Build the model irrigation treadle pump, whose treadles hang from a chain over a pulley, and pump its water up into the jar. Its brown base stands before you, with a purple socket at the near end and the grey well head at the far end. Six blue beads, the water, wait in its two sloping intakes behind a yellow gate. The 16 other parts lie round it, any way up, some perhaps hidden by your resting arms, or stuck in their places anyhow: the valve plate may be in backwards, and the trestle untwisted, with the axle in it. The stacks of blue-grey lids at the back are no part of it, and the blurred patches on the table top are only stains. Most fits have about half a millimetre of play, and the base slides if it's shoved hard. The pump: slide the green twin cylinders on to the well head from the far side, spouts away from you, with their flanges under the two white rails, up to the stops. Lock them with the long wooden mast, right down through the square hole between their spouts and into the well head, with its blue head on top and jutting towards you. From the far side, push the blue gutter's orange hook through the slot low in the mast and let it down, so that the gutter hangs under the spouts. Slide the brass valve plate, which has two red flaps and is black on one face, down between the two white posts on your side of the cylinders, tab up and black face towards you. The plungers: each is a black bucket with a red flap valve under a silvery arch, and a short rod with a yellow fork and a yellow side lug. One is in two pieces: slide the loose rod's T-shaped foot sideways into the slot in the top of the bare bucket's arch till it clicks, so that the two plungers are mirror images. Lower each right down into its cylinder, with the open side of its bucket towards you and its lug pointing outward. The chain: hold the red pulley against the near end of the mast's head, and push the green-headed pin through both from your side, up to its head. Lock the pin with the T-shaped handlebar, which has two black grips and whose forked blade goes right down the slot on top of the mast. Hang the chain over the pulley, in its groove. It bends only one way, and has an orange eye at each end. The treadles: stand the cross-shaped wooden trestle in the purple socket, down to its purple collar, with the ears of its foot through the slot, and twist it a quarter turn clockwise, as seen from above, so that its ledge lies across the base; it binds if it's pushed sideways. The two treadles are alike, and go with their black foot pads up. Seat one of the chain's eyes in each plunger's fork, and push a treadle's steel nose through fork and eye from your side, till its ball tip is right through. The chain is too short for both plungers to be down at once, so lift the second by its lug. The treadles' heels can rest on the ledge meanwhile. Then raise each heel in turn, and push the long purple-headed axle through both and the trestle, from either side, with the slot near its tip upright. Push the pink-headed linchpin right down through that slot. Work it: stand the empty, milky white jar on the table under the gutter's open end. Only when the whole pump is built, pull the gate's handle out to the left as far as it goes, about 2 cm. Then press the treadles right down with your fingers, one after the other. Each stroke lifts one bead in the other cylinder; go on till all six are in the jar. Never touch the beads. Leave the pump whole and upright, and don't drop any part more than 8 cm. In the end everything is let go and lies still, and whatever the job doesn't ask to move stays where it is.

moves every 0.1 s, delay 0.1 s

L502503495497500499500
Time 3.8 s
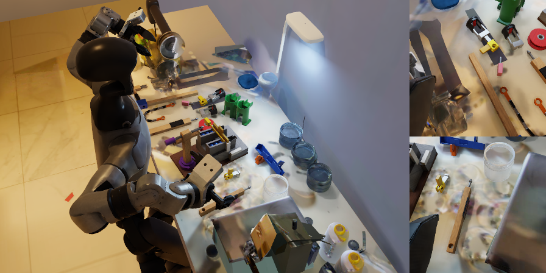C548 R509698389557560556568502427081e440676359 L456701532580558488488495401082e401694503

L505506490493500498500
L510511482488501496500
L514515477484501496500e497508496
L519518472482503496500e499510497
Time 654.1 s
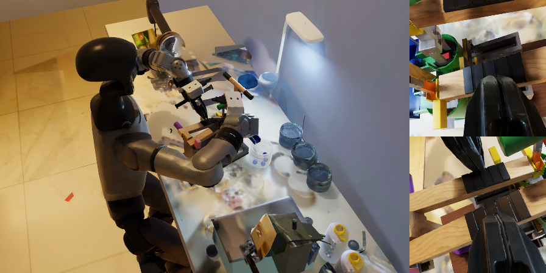C548 R509711452464567565593526526000e500674386 L501718463547567442413525458000e447698513

R500498500 L499504500
R500498500 L498504500
R500498501 L498504500
R500498501 L498504500
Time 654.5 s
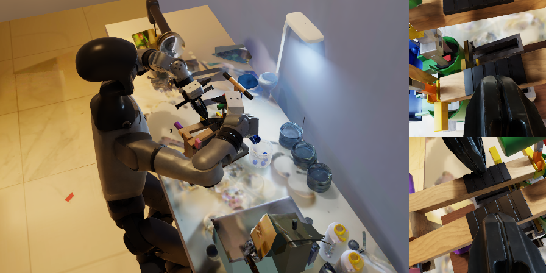C548 R509710452464567565593526526000e500674386 L501718463547566442413526458000e446699513

R500498501 L498504500
R500498501 L498504500
R500498501 L498504500
L498504500
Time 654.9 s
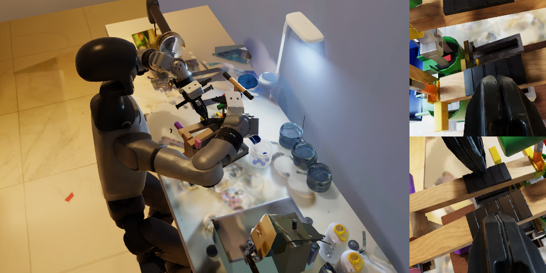C548 R509710452464567565593526526000e500674386 L501718463547566442413526458000e446699513

L498504500
L498504500
L498504500
R500503500 L498498500
R500507500 L498492501
R500510500 L499486500
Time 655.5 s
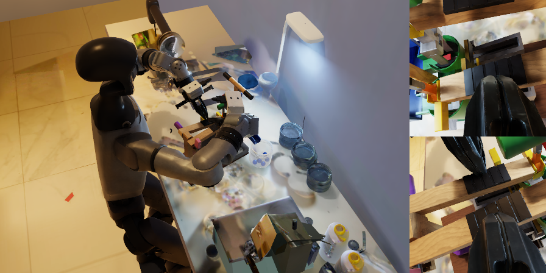C548 R509710452464567565593526525000e500674386 L501718463547567443413526458000e447698513

R500512500 L500482499
R500512499 L500482500
R499512499 L500484500
R499510499 L500487500
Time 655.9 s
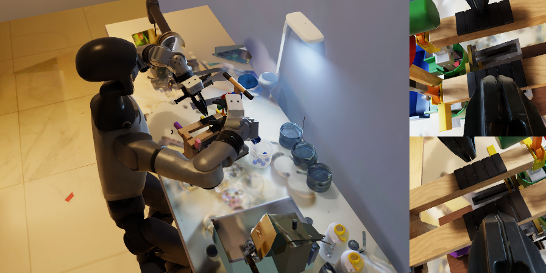C548 R509713453464566566593526525000e500676386 L501712463546568443412525459000e449695513

R499510499 L501492500
R500510499 L500496500
R500510498 L501497500
R499509498 L501497500
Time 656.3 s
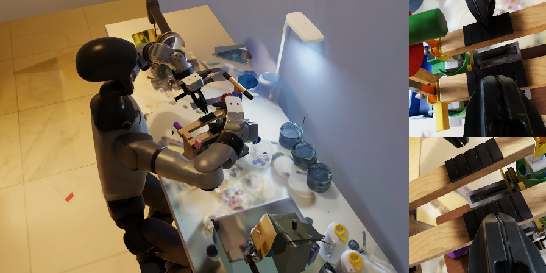C548 R509716453464566566593526525000e501677386 L500711463546568443412525459000e449694513

R500509498 L501497500
R500509499 L501497500
R499509499 L501497500
R499506498 L501497500
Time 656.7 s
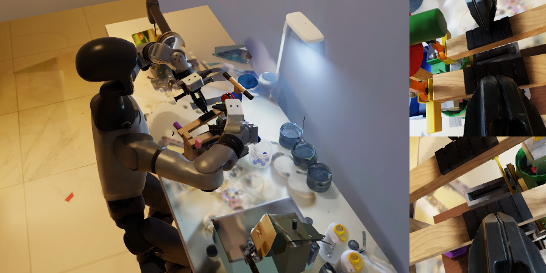C548 R509718453464566566593526525000e501678386 L500711463546568443412524459000e449694513

R499504498 L501497500
R500504498 L501497500
R500503498 L501498500
R500503498
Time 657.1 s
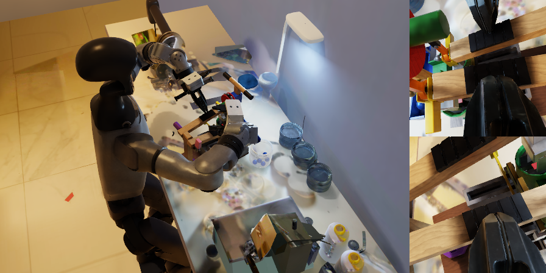C548 R509718453464566566593526525000e501678386 L501710463546567442412525459000e449694513

R499504498
R499503498
R499503498
R499503498
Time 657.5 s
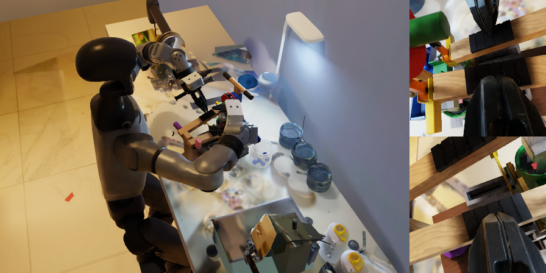C548 R509718453464566566593526525000e501678386 L501710463546567442412525459000e449694513

R499503498
R500504498
R500503498
R499503498
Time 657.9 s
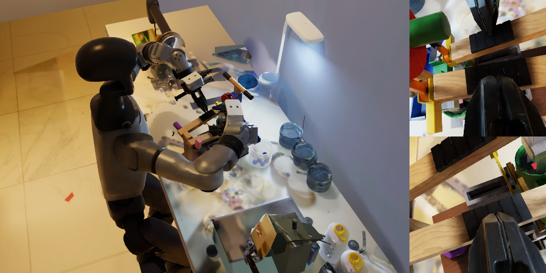C548 R509718453464566566593526525000e501678386 L501710463546567442412525459000e449694513

R499504498
R499503498
R500503498
R500503498
R499503498
R499503498
R499504498
R499503498
R499503498
R500504498
R500503498
R499503498
R499504498
R499503498
R500498498 L496497505
R500494497 L493493511
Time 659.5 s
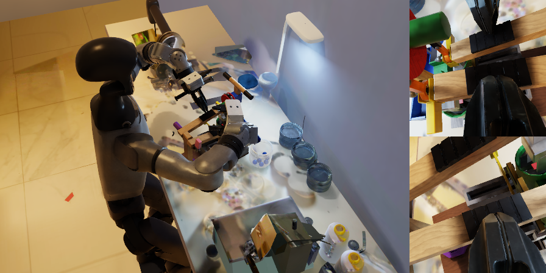C548 R509718453464566566593526526000e501678386 L501710463546567442412525459000e448694514

R503490492 L489492518500500500540
R506489488 L488493521499500500540
R512487482499500500540 L487493526499501499540
R515487478499500499540 L488491527500501497528
